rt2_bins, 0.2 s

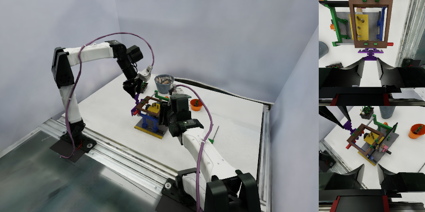R 208 -100 172, 64 65 -41, 63 -75 -21, 44. L 287 108 190, 0 -50 -86, -100 -1 0, 42. Camera -290 -340 692, 68 37 -63, 47 -88 -1

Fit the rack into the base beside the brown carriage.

0 128 128 128 128 128 128 127 128 124 127 128 128 128 255
